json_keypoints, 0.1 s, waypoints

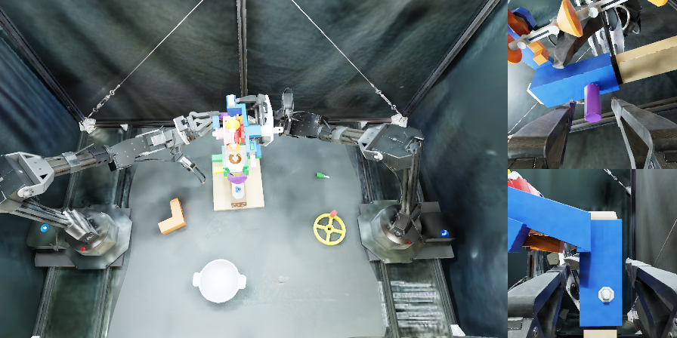R 256 29 324, -7 86 51, 100 7 3, 56. L 259 74 301, 32 -95 8, 33 3 -94, 37. Camera -251 -6 1043, 43 -2 -90, -2 -100 2
{"right": {"points": [264.4, -73.9, 263.5, 217.5, 26.6, 323.2, 293.7, 31.9, 325.2]}, "left": {"points": [220.9, 187.6, 291.0, 268.2, 75.0, 273.9, 249.4, 73.4, 327.8]}}

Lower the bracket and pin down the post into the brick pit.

{"right": {"points": [264.9, -71.5, 263.9, 218.9, 28.8, 324.8, 295.9, 34.1, 325.3]}, "left": {"points": [221.7, 186.2, 292.3, 269.0, 73.6, 275.9, 250.1, 72.2, 329.6]}}
